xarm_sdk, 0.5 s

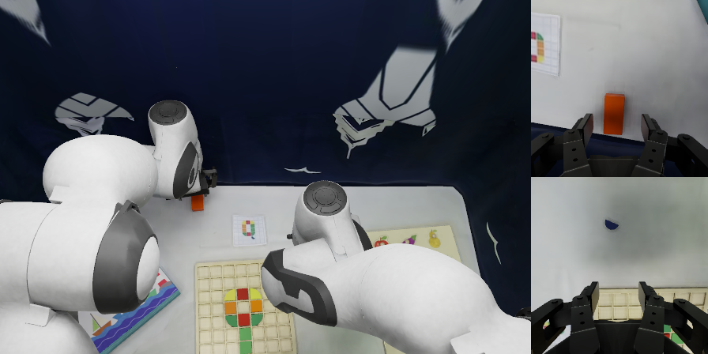R 312 -132 106, 0 0 -100, -100 -2 0, 45. L 517 130 71, -1 0 -100, -12 99 0, 54. Camera -9 -18 1103, 48 -3 -88, -6 -100 0
right.set_servo_cartesian([312.2, -131.6, 105.7, 179.9, -0.1, -89.1])
right.set_gripper_position(448)
left.set_servo_cartesian([517.3, 129.8, 70.5, 180.0, -0.3, -173.3])
left.set_gripper_position(541)

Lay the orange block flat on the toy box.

right.set_servo_cartesian([328.9, -173.8, 120.7, 179.8, 0.1, -88.8])
right.set_gripper_position(446)
left.set_servo_cartesian([526.5, 125.6, 61.6, 180.1, -0.2, -176.7])
left.set_gripper_position(540)
